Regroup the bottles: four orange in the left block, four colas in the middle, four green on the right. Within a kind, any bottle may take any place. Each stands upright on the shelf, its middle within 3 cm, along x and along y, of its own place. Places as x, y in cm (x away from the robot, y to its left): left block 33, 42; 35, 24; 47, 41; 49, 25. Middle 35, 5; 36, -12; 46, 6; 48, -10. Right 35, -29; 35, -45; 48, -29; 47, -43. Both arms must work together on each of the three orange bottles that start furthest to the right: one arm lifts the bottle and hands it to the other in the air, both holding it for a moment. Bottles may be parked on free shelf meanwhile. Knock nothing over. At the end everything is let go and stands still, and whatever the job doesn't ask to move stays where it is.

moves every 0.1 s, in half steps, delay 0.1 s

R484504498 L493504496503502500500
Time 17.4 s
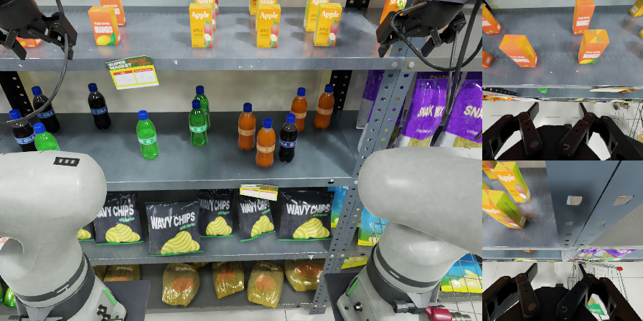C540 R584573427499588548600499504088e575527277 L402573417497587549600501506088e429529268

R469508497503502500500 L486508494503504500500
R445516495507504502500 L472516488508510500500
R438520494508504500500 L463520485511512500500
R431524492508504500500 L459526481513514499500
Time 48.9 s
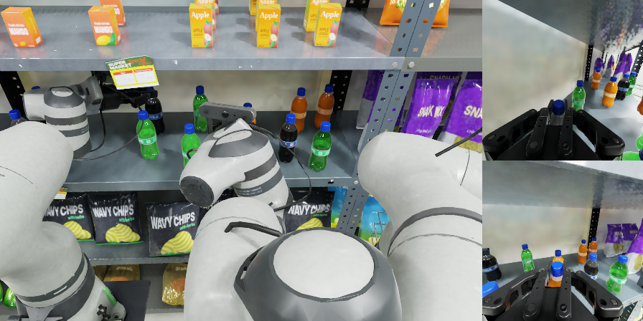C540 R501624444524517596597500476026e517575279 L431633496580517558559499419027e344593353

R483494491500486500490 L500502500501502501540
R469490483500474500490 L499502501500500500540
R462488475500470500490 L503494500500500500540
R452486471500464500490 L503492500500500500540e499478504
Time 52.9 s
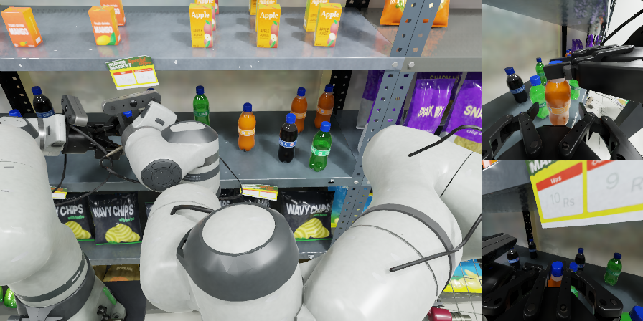C540 R425620442457517589590500544026e502586297 L427641439580538547551500414088e344562311

Re497488506 L507502504
Re497488506 L508502506
L510504504
L511504506
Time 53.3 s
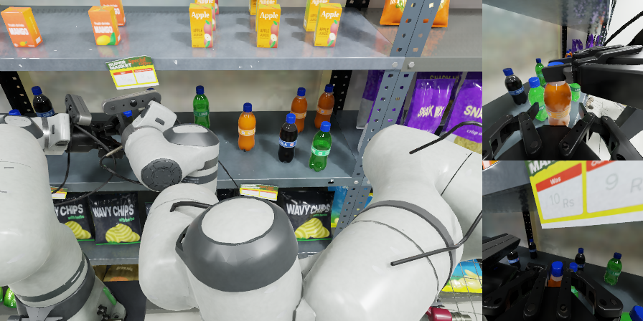C540 R425620442457518589590500544026e502584297 L429640440580538547551500414088e344562312

L508504506
L506502503
L501504501
L499504499
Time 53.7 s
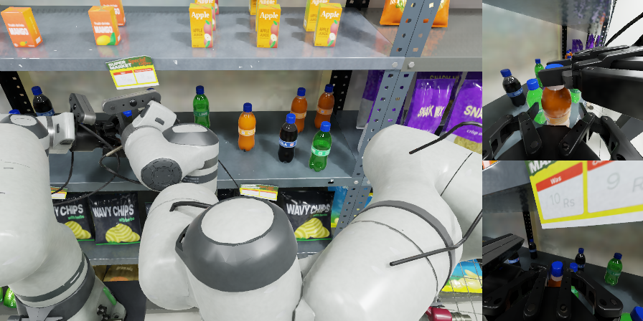C540 R425620442457518589590500544026e502585297 L431640441580538547551500414088e343563315

hold
hold
hold
hold
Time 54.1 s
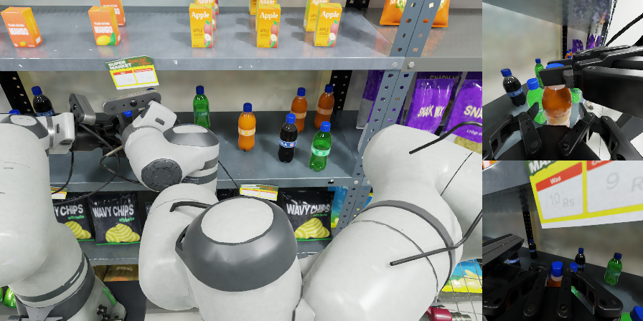C540 R425620442457517589590500544026e502585297 L431641441580538547551499414088e343563315

hold
hold
hold
hold
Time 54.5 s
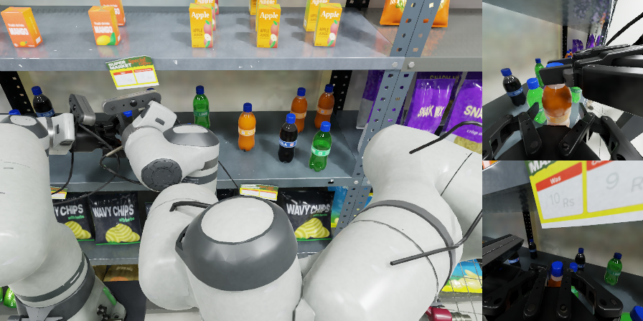C540 R425620442457518589590500544026e502584297 L431641441580538547551499414088e343563315

hold
L500500500500500500460
L500500500500500500460
L501500501500500500460
L500500500501500501460
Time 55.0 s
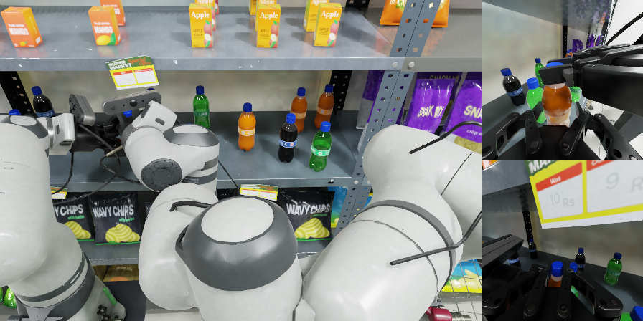C540 R425620442457518589590500544026e502584297 L431641441580538547551499414070e343563315

L500500500501500501460
L501498499500500500460
L500498500500500500460
L500500500500500500460
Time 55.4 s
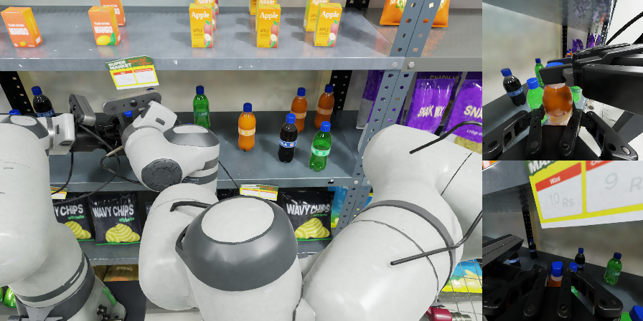C540 R425620442457518589590500544026e502584297 L431641441580538547551500414055e343563315

hold
hold
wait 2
R499500501500500500540 L500500500
R499500501500500500540 L500498500
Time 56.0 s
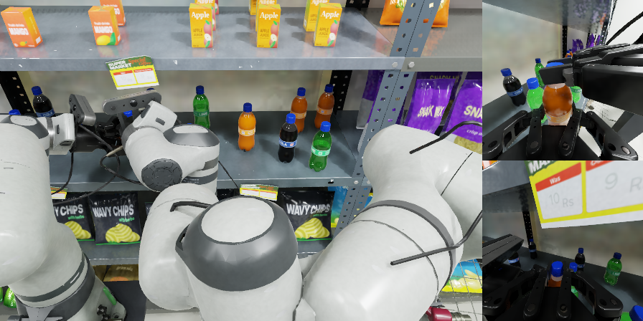C540 R425620442457518589590500544026e502584297 L431641441580538547551500414055e343563315

R499500501500500500540 L500500500
R500502500500500500540
R504506501499500499540 L499500501
R503504500500500500540 L500498503
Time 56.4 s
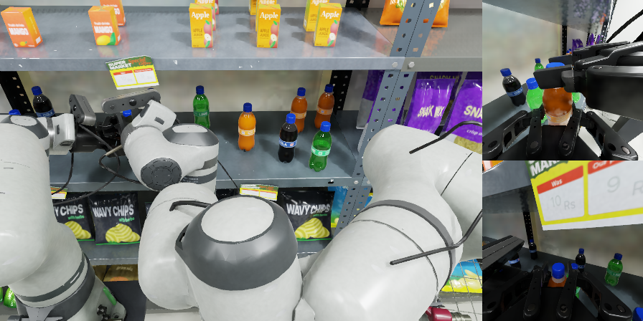C540 R425619442457517589590500544047e502584297 L431641441580538547551500414055e343563315

R507500487500500500533 L496500504500498500490
R513502473500500500524 L493504507500496500490
R527502451500500500515 L483510514501492499490
R535502438500500500506 L476514518501488499490
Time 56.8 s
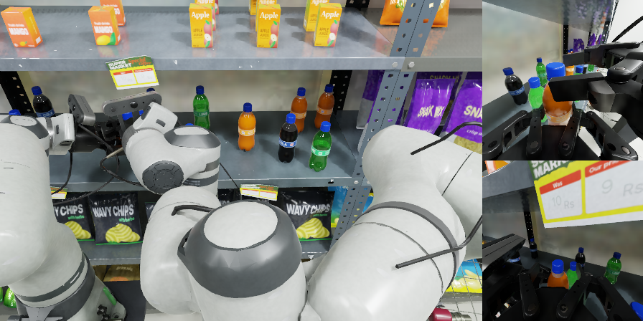C540 R426620439457517588590500544086e504584295 L429642442578538549553500415055e343563315

R535502450 L476514521501488499490
R529504464 L481512518500490500490
R526506481499504499500e516488479 L481510518500492500490
R528508483e516486482 L480510520501490499490
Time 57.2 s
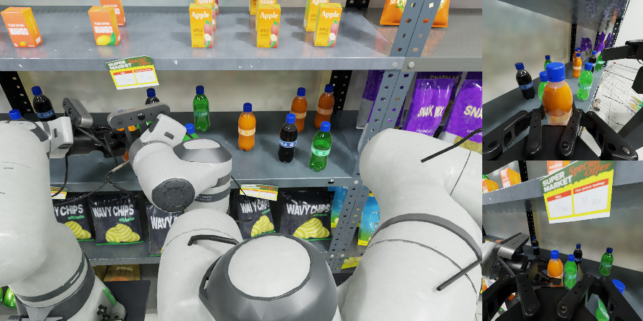C540 R432620430457517588590500544089e510584285 L424644445574538555559500420055e342566315

R545518481497506500500 L473512527501486499490
R561524482497508500500 L466516531501484499490
R571528490497508497500 L463518536500482500490
R567526494497508497500 L460518542500482500490
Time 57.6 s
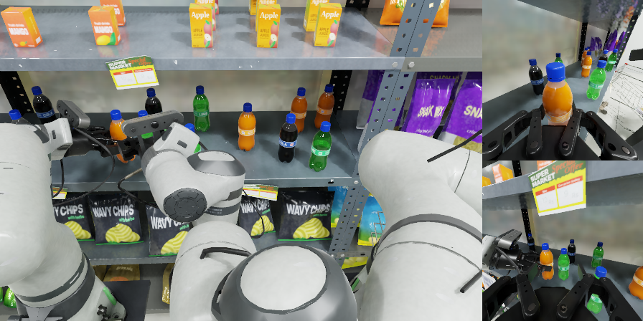C540 R442624427461519590592499540089e514583281 L418647450569538562567500426055e341570316

R565528501496508499500 L461514546500480500490
R565530501494508500500 L460512548501480499490
R565528504494510500500 L461508549501480499490
R565528506496510499500 L463504550501482499490
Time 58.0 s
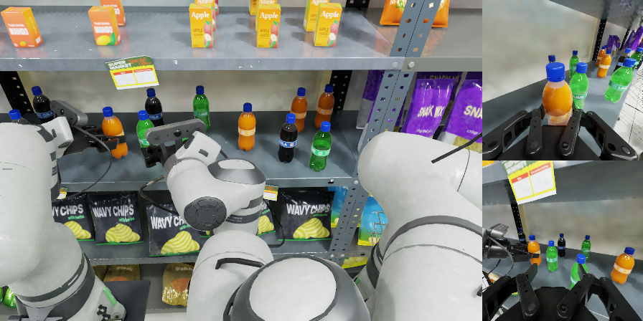C540 R454629427466522591594499535089e516583279 L410649458560538571576500435055e340575319

R562528509496510499500 L465502553500484500490
R564530511496510499500 L465500556499484499490
R562528515496510499500 L468500556499484499490
R561528519494512500500 L468500556500484500490
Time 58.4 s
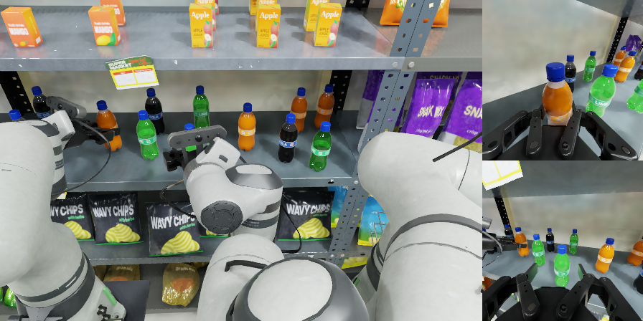C540 R469636430474526593596499527089e517583278 L401650470550537578584500446055e340580326

R559530526494512500500 L468500556500486500490
R558530528494512500500 L470500558500488500490
R553530532494512500500 L470500558500490500490
R553528535494514500500 L471500556500490500490
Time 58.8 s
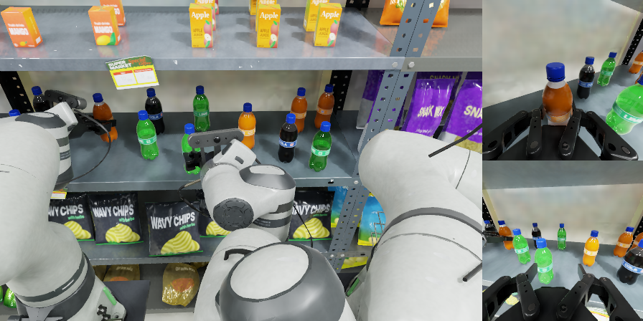C540 R481642435483529594598499518089e513583282 L395650481542538583589500455055e340582335

R548526537494514500500 L472500552500492500490
R543528539494514500500 L475500549500494500490
R535526539494512500500 L478500544500494500490
R531524537497512500500 L481500541
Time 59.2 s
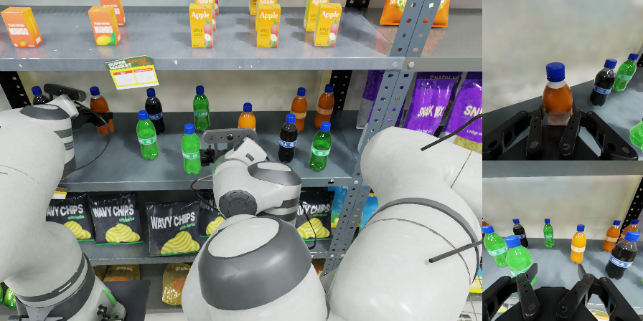C540 R491647443493533594600499508089e507583289 L389650491538538585591500460055e340583342

R526520533497510500500 L483500537
R525520529497510500500e478500535 L481500535501498499490
R521516527497508500500 L483502531
R518514527497508500500 L488504528
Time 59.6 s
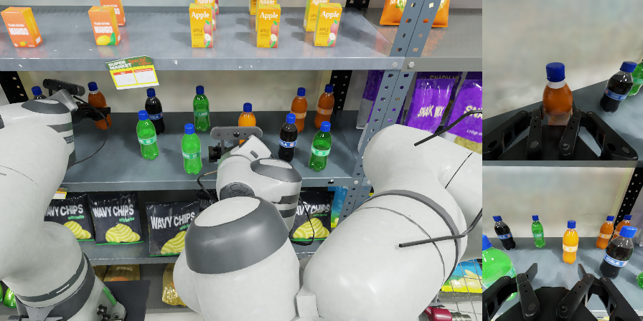C540 R497651450500534594600499500089e503584296 L385650498536537586592500461055e341584347

R515512524497508500500 L491504525
R515510521497506500500 L488504525
R511510517497506500500 L491508520
R511508517 L493510515
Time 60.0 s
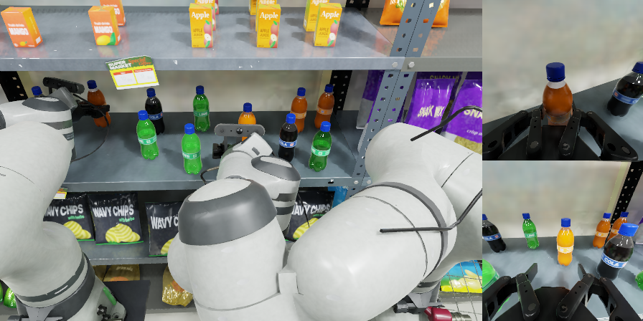C540 R500653454504536593600500496089e500583301 L383651502536537586592500461055e342585350

R504506510 L497508508
R504504507499502499500 L499510504
R507504510499504499500 L500512503
R507504510 L500512503
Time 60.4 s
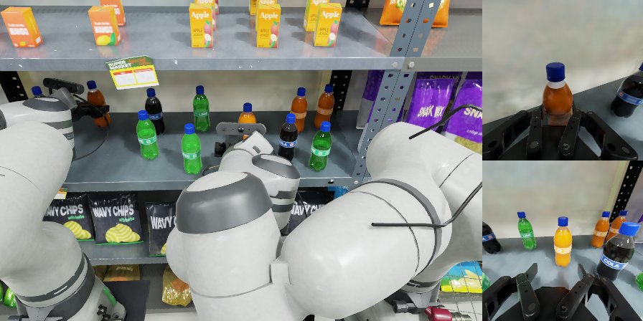C540 R502654456507537593600499493089e499583304 L382653504536537586592500462055e343586352

R504506510499502501500 L501512504
R507506510499502501500 L501510504
R504506507 L500510503
R503504506 L500508500
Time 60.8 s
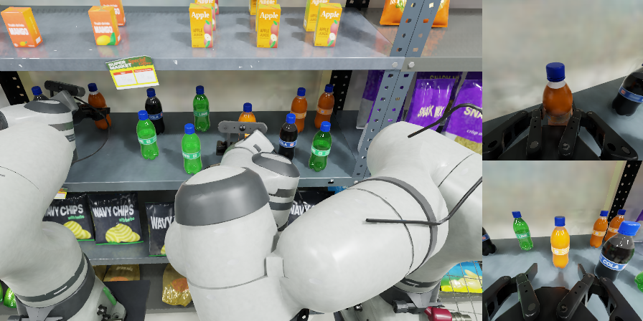C540 R504655459508537592600500491089e498583306 L382655505536537586592500462055e343588352

R501504504500502500500 L500510500
R503502503 L500510500
L500510500
L500510500
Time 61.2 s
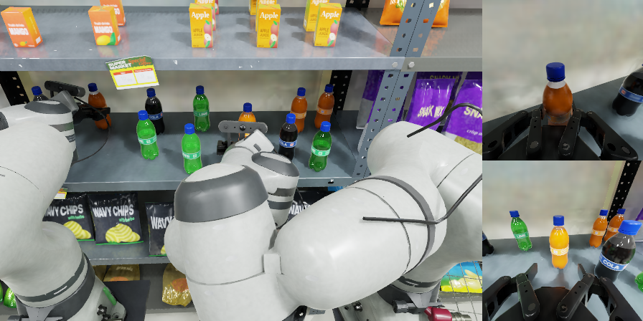C540 R504655459509537592600500490089e497583307 L382655505536537586592500461055e343588352

L500510500
L500508500
L500508500
L500508500
L500508500
L500508500
L500508500
L500508500
L499508499
L499508499
R500500508 L500508500497498500533
R503502517 L500508500497498500533
R502502528 L500508500499498501533
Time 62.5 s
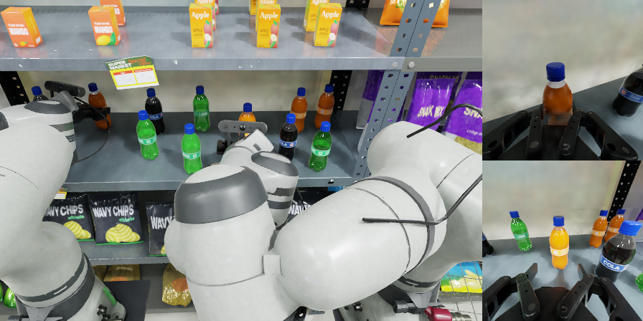C540 R504655460509537592599500490089e497584308 L382655505536537586592499462058e343589352

R502502534 L500500500500500500526
R501500533 L499496499500500500517
R501502527 L500498500500500500508
R500502523 L496498487
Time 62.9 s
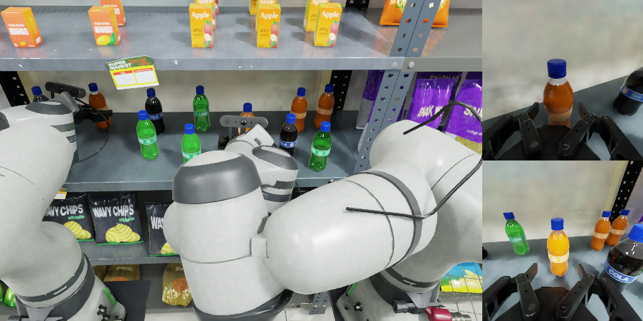C540 R505655466510537592599500490089e495584314 L382656505535537586593500462088e343589352

R500502523 L492500474
R501502524 L485500462
R501500524 L485500456
R501500521 L488500462
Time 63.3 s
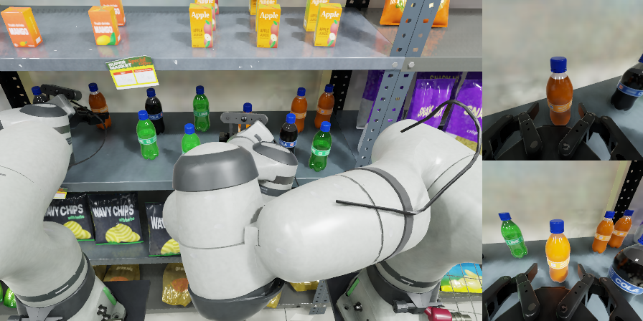C540 R505655470510537592599500490089e494584319 L379656500535537586593500462088e342588348

R500500517 L489500466
R500502514 L490500473
R501502516 L492500474
R500500511 L496500484
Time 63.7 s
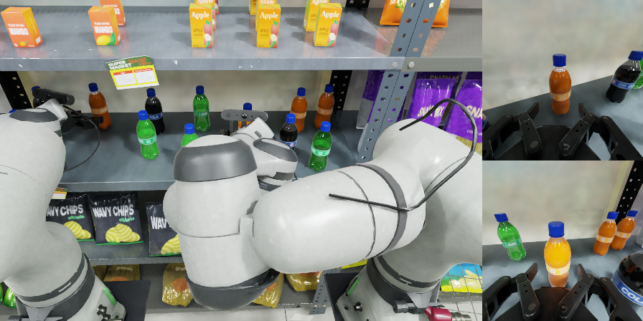C540 R505655474510537592599500490089e493585322 L377656494535537586593500462088e340588341

R500500511 L496500484
R500500508 L496500484
R501502507 L495502486
R500500508 L496500484
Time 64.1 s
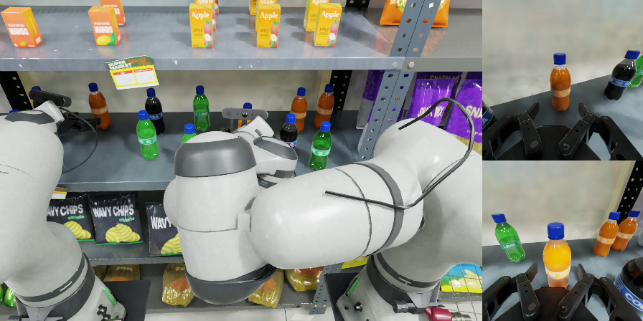C540 R506655475510537592599500490089e493585324 L376656491535537586593500462088e340587339

R498500510 L496500487
R500500508 L497500489
R501502510 L496502487
R501500510 L497502486
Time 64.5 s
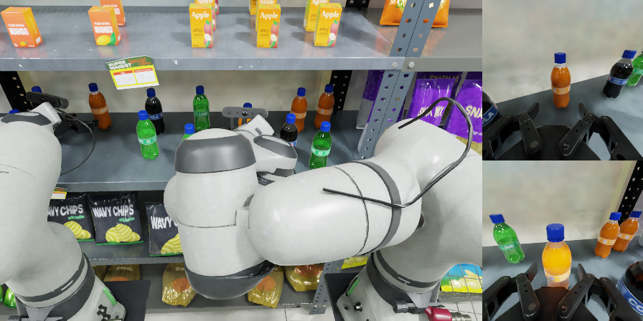C540 R506655477510537592599500490089e493585326 L375656489535537586593500462088e340587336

R500500508 L499500490
R499500504 L500500494
hold
hold
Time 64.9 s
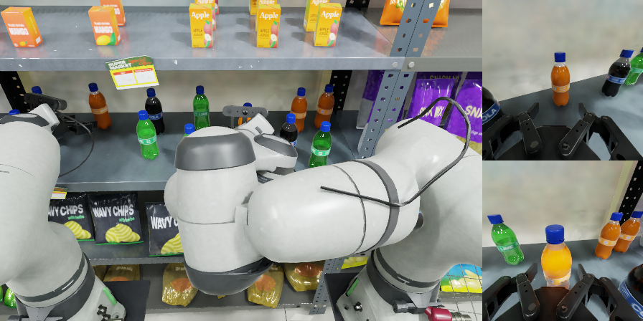C540 R506655478509537592599500490089e492585327 L375656487535537586593500462088e340587334

hold
hold
R500500500499500499460 L499494499500498500462
R500500500499500499460 L497488497501496499462
R501500501499500501460 L497478494501494499465
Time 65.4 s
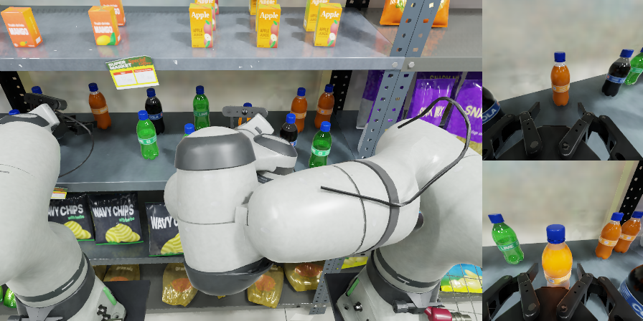C540 R506655478509537592600499490081e492585327 L374655487535537586593500463080e340586334

R503500500499500501460 L497470491501492499475
R501500499500500500460 L495464486503488500484
R499500499500500500460 L495462483503486500494
R499502499500500500460 L496462479504486499500
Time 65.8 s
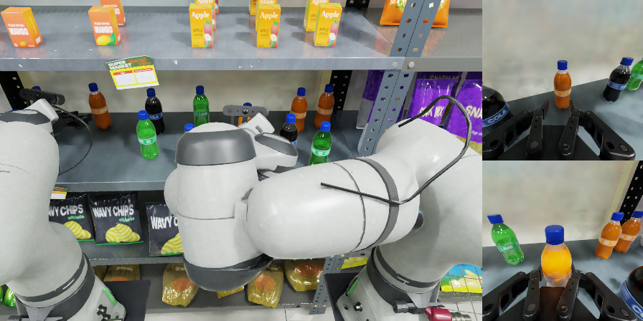C540 R506655478509538592600500490056e492584328 L373650486529536589595500469049e340585332

R500502500500500500460 L493462479504488499500
R500488497 L492462477504488499500
R500474497 L490464476504488499500
R495470480500496500490 L490468470504488499500
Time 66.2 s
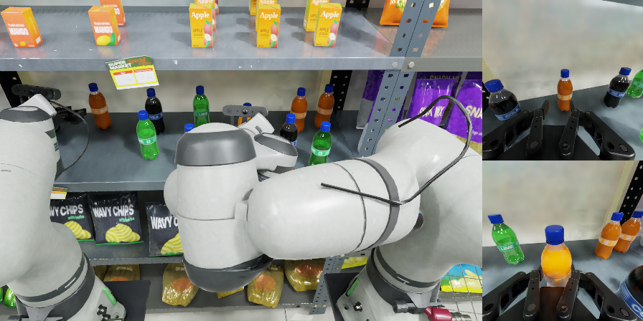C540 R506655478509538592600500490055e492583327 L372642481522534592597500477049e340585327

R488472467500494500490 L489472469506488497500
R481486446500490500490 L486476466506490497500e503498466
R478492435500488500490 L486476466506490500500e503496466
R475492432501488501490 L483482463506492500500
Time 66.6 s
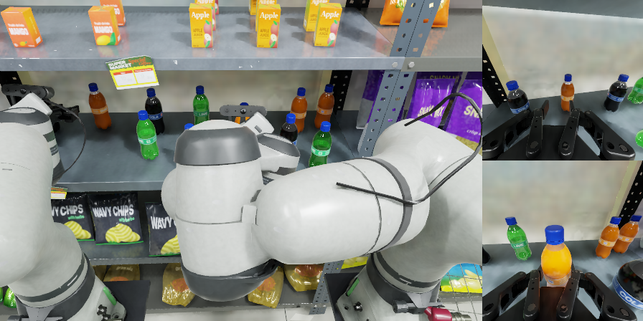C540 R503651472506538592600499494055e493579322 L370637476515531594599499484049e340585322

R478492435501488501490 L486484463504492499500
R472492437501488501490 L482486462506494500500e508506453
R471494436501488501490 L481488460506494500500
R471492439501488501490 L481490463504494499500
